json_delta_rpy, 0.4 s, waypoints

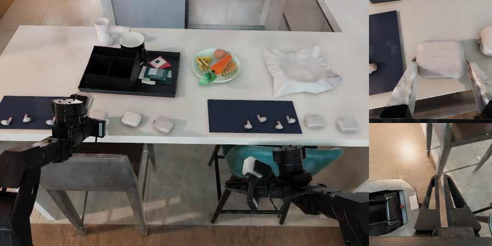R 342 -104 44, 18 86 -48, 98 -21 -2, 9. L 543 314 43, 82 -9 -57, -11 -99 0, 60. Camera 5 15 751, 61 2 -79, 6 -100 2

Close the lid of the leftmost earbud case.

{"right": {"position": {"x": -0.1, "y": 0.1, "z": -0.1}}, "left": {"position": {"x": 8.1, "y": 4.6, "z": -17.2}, "rotation": {"roll": 0.1, "pitch": 0.8, "yaw": 1.5}, "grip": 0.19}}
